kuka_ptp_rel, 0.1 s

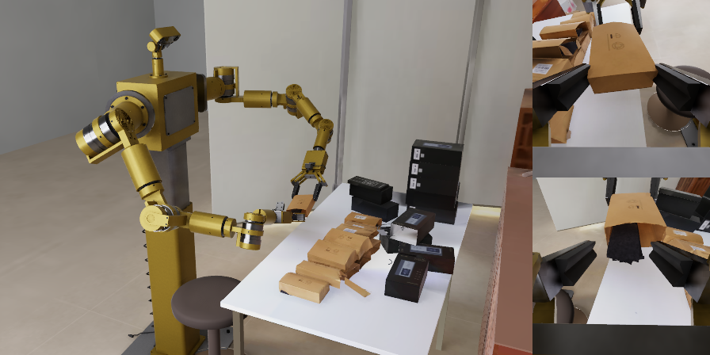R joints -59 63 87 -55 90 85 -99, 528 -104 101, 3 92 -39, 99 2 14, 70. L joints -1 61 42 -56 -5 -46 -66, 537 27 124, -1 -81 -58, -98 13 -15, 76. Camera 1022 -1741 879, -32 88 -34, 94 34 0

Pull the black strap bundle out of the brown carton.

R: PTP_REL {A1 -0.06, A2 -0.05, A3 0.00, A4 0.27, A5 0.13, A6 0.21, A7 -0.09}
R: GRIP(57.8)
L: GRIP(69.1)
